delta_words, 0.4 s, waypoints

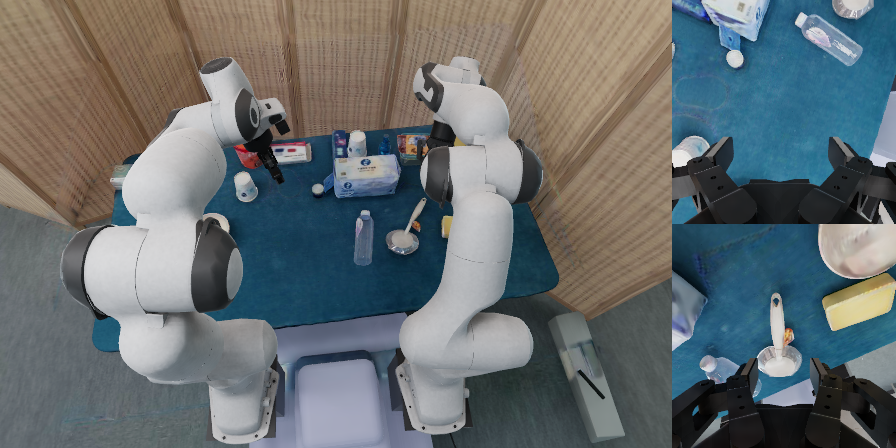R 298 998 754, -19 79 -58, 86 -14 -48, 48. L -161 858 656, 24 97 -6, 41 -15 -90, 85. Camera 1154, 0 87 50, 100 0 0

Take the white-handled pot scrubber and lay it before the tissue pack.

R down 2 away 1 tipaway 0 open 1 L right 0 open 1
